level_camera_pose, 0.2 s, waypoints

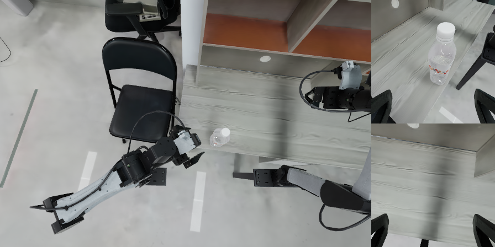R 468 565 250, -1 88 48, 100 0 2, 98. L 33 655 107, 75 52 41, 48 0 -88, 98. Camera 879, 0 97 26, 100 0 0
R617641313499588548600500502098 L508664277575552541548500412098

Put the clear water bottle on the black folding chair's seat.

L512662277580545541546500411098
